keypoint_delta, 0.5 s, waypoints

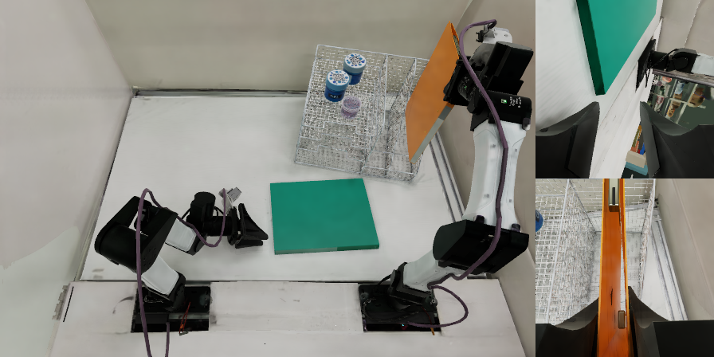R 442 581 596, 12 44 89, 99 3 -15, 14. L -27 902 332, 93 34 14, 33 -94 6, 41. Camera 953, -1 86 51, 100 1 0

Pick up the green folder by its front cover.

R508501516527488501500486504 L500500500502494498499503497
